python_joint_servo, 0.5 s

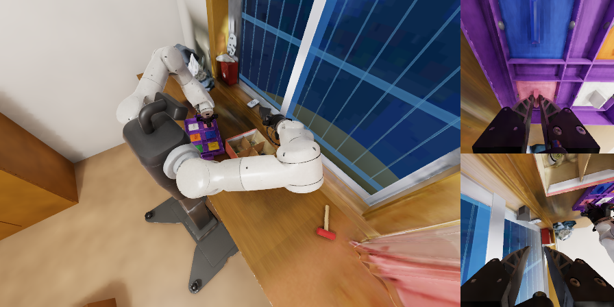R joints 37 -43 -62 -96 -74 11 -24, 544 -102 284, 52 75 -40, -81 59 5, 30. L joints -27 -68 79 -102 -31 23 -25, 418 314 27, 20 32 -92, -86 52 -1, 7. Camera -110 -435 913, 41 40 -82, 70 -71 0
right.servo_j([0.652, -0.749, -1.082, -1.677, -1.290, 0.189, -0.414])
right.gripper.move(0.030)
left.servo_j([-0.476, -1.184, 1.384, -1.774, -0.535, 0.406, -0.436])
left.gripper.move(0.007)

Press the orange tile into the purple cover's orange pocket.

left.servo_j([-0.480, -1.183, 1.388, -1.778, -0.531, 0.396, -0.433])
left.gripper.move(0.030)
